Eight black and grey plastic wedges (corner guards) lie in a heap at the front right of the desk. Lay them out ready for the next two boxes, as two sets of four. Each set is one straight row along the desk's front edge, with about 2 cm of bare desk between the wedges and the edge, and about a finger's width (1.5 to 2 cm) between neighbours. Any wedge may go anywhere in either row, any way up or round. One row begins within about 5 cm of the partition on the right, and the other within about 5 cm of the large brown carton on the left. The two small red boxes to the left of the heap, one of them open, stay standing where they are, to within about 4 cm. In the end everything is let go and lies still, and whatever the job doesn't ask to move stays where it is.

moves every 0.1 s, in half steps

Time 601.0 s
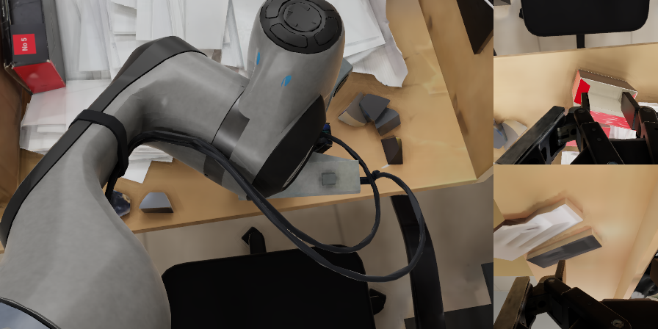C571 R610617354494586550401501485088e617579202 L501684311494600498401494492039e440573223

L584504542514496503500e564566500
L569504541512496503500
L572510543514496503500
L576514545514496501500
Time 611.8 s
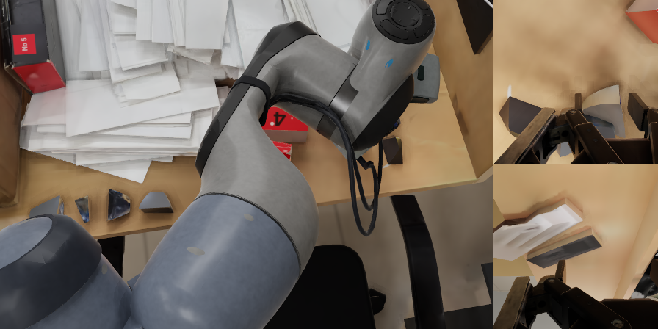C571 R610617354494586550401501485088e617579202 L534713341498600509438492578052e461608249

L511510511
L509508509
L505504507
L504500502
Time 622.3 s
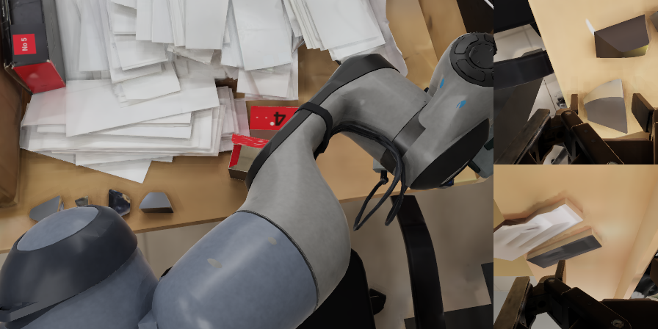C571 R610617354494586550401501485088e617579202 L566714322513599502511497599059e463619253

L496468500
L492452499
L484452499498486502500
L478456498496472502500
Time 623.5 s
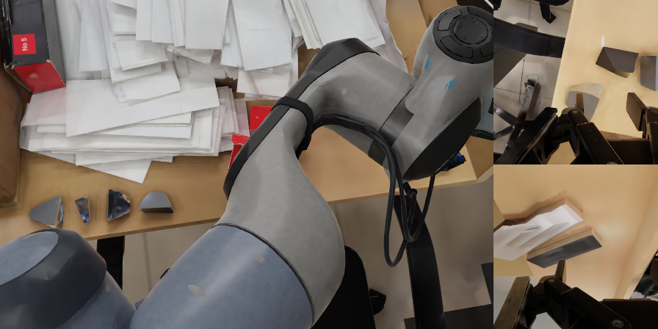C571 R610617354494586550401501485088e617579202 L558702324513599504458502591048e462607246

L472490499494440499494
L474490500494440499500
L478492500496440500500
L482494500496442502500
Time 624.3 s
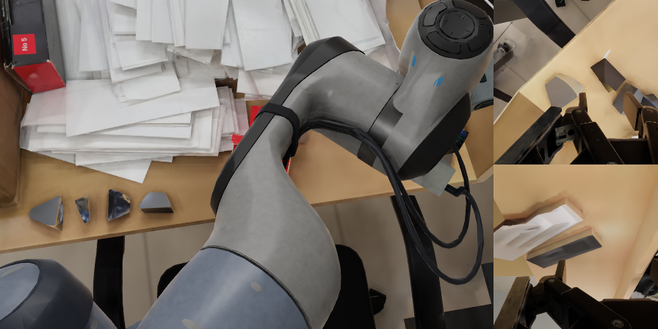C571 R610617354494586550401501485088e617579202 L552698325511599506415507552043e461604240

L492512501501442508500
L494516501501442510500
L494518501499442510500
L496518504499442510500
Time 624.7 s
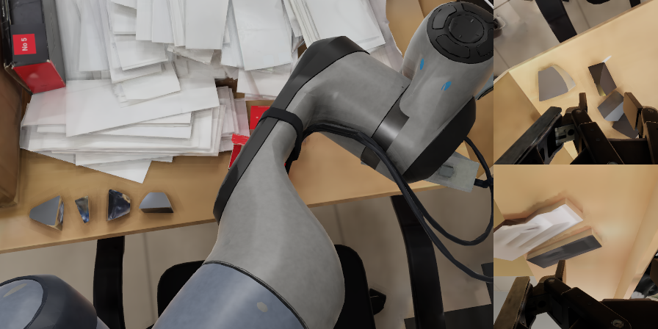C571 R610617354494586550401501485088e617579202 L551697325508599507403506525043e462605239

L501518506501442512500
L505518507503444514500
L507520507504448518500
L509524509506450521500
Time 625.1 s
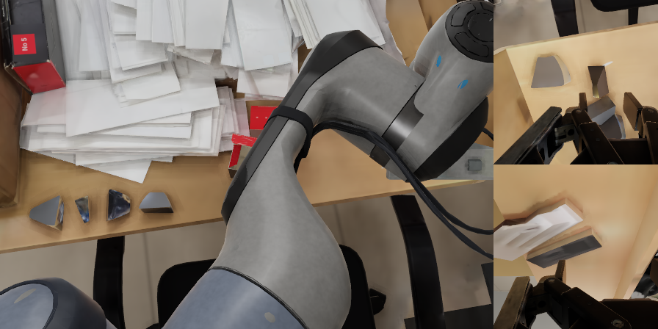C571 R610617354494586550401501485088e617579202 L551697324503600507400503498043e463608239

L509526513508458521500
L506526519508464521500
L502526520508474519500
L500522520508480517500
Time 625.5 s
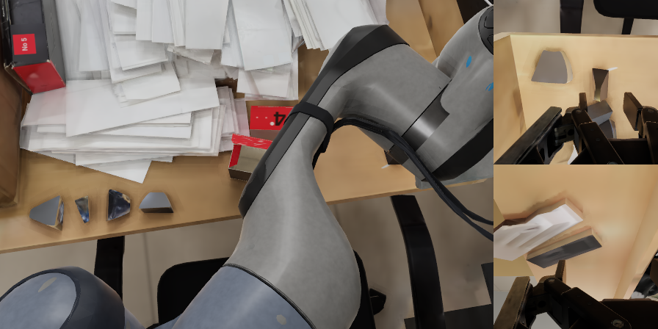C571 R610617354494586550401501485088e617579202 L553698323497600507402498481043e464613242

L496520520507488515500
L494518518507492515500
L493516515507494513500
L493516515507496513500
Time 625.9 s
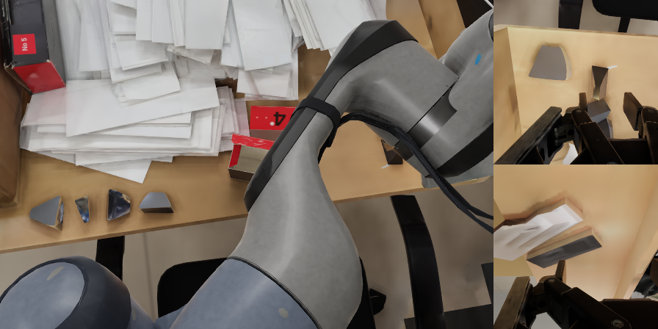C571 R610617354494586550401501485088e617579202 L552699325493599508403495477043e464616245

L499512512505498509500
L508506505504500504500
L512498499
L513490495
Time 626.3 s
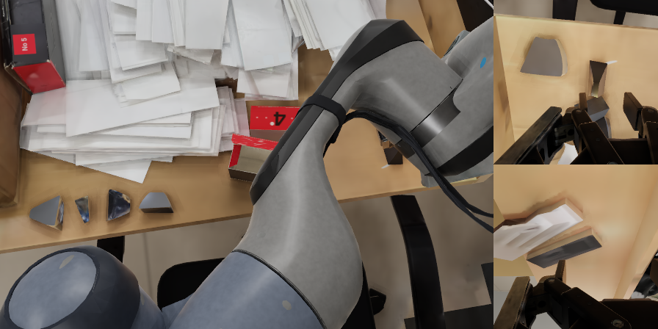C571 R610617354494586550401501485088e617579202 L551701326490599510403492476043e464619247

L509488495
L504490496
L498494498
L496498498
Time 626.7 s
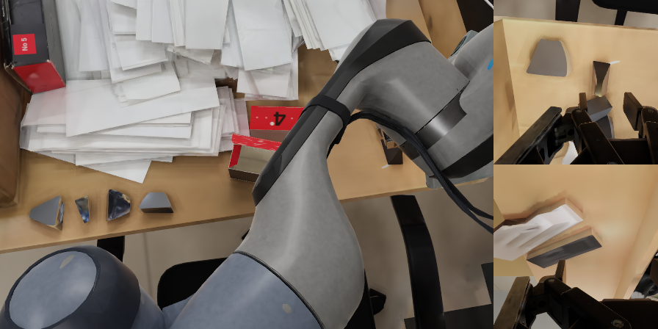C571 R610617354494586550401501485088e617579202 L552700326490599510403493476043e464619247

L496500498
L496500498
L496500498
L496500498
L496498496
L498498496
L501498494
L501498494
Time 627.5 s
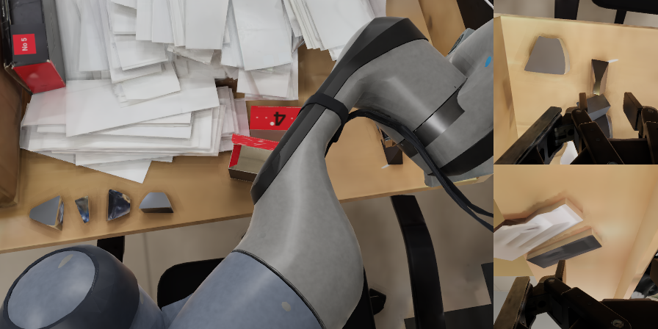C571 R610617354494586550401501485088e617579202 L552700326490599510403493476043e464619247

L503500494
L503500494
L502502496
hold
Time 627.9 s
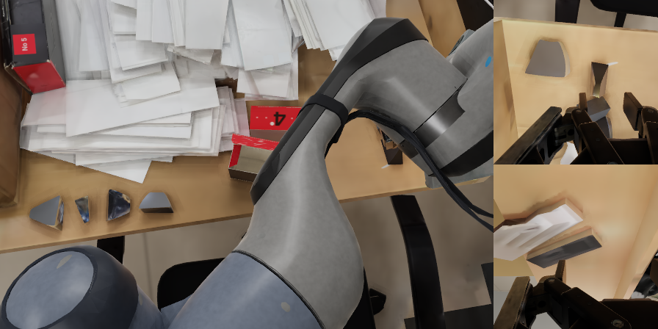C571 R610617354494586550401501485088e617579202 L552700326490599509403493476043e464618247

hold
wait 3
L499506506
L497514508
L495532510
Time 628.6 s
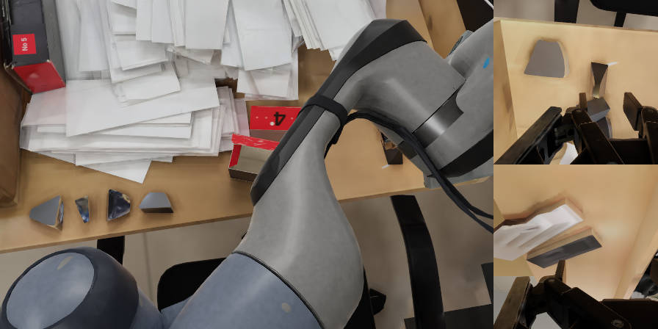C571 R610617354494586550401501485088e617579202 L551701326490599509403493476043e464618247

L493544509
L495546510
L497546512
L499542512
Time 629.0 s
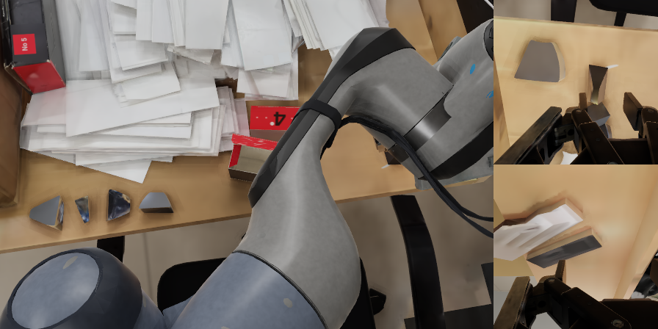C571 R610617354494586550401501485088e617579202 L550706326490599509403493476043e464619246

L503532510
L503528508
L505528509
L505528509
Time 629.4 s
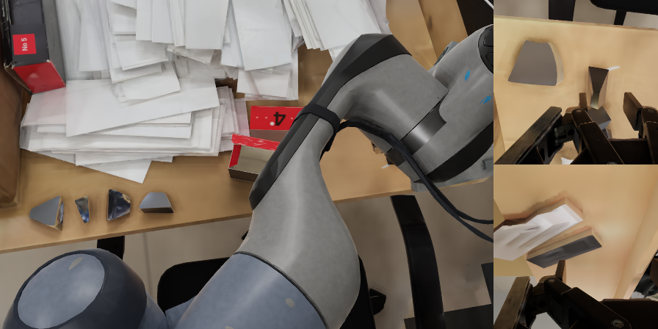C571 R610617354494586550401501485088e617579202 L549709327490599509403492476043e465620246

L505528509
L505530509
L507526509
L507524509
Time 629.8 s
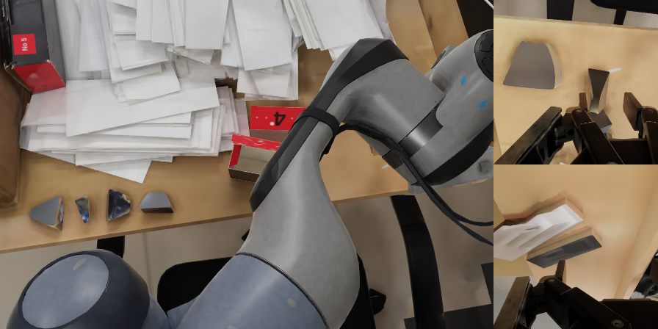C571 R610617354494586550401501485088e617579202 L549711327489599510403492476043e465621246

L507520509
L509516509
L509514507
L509514507
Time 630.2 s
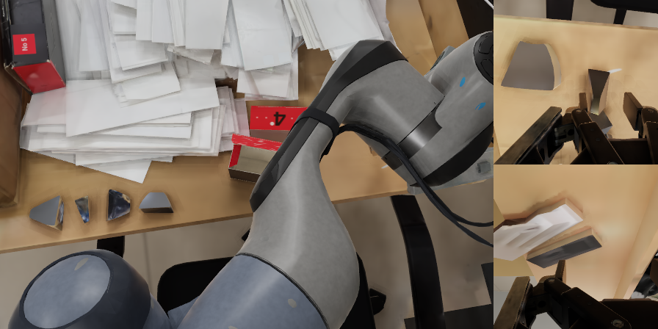C571 R610617354494586550401501485088e617579202 L549711327489599510403492476043e465622246

L509514507
L507512509
L507508509
L507504507
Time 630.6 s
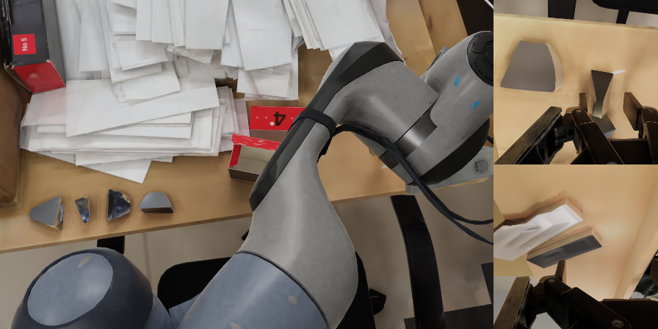C571 R610617354494586550401501485088e617579202 L549713327490599509403493476043e465623247

L508498503
L504496500
L502496500
hold
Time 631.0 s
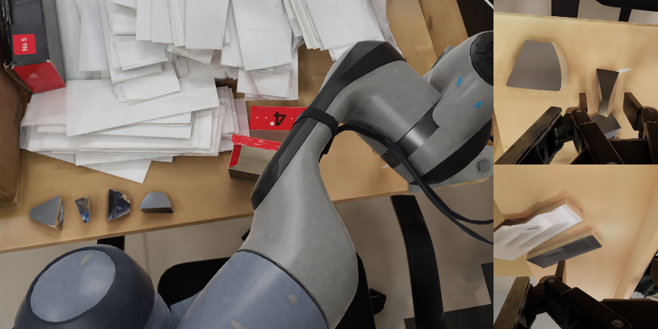C571 R610617354494586550401501485088e617579202 L550713328491599510403494477043e465624248

L496498498
L496500498
L494500497
L496500498
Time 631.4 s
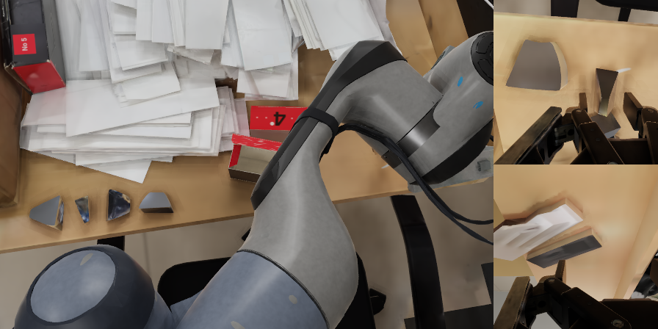C571 R610617354494586550401501485088e617579202 L550713328491599510403493477043e465624248

hold
hold
hold
hold
L500500500500500500460
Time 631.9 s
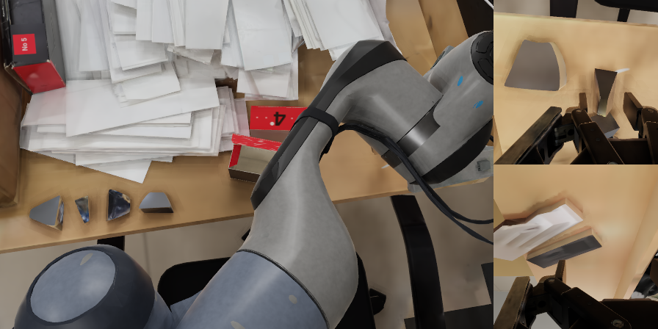C571 R610617354494586550401501485088e617579202 L550713328490599510403493477043e465624248

L500500500500500500460
L500500500500500500460
L500500500500500500474
L500500500500500500484
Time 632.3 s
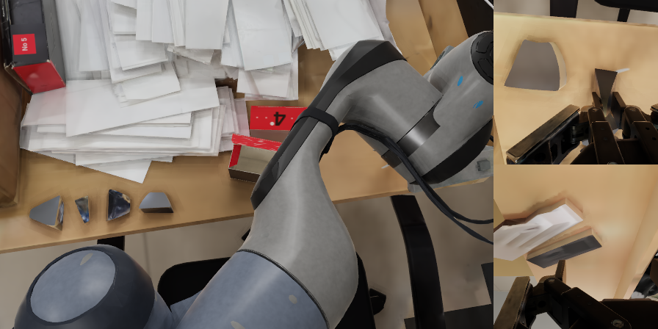C571 R610617354494586550401501485088e617579202 L550713328490599510403493476017e465624248

L500500500500500500484
L500500500500500500484
hold
L500498498
L500496498
L503492494
L505488492
L509486485500502498490
L514484477500504496490
L515486473501504494490
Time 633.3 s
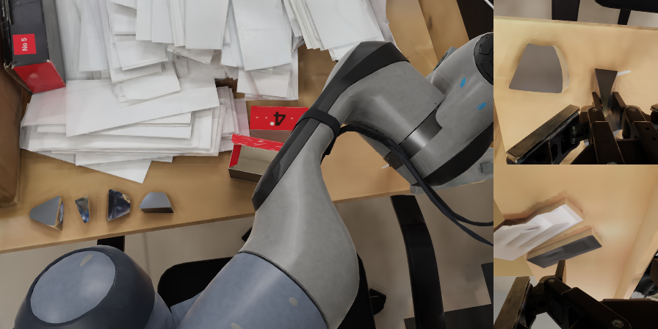C571 R610617354494586550401501485088e617579202 L551713327491599510403493477017e465624247

L515486473499506494490
L512488475499506492490
L510490477499506492490
L506492482499506494490
